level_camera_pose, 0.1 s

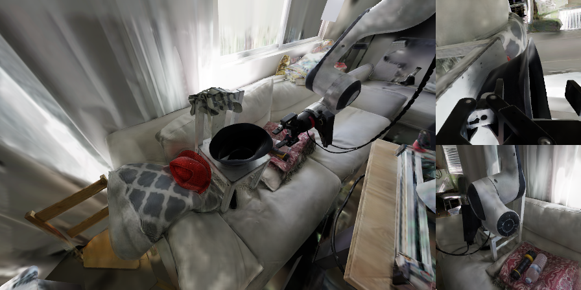R 213 397 444, -86 30 -41, -34 -94 4, 69. Camera 757, -4 68 73, 100 6 0
R553599361414530459466406504069

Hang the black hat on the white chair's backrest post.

R549602361415533459463407502068
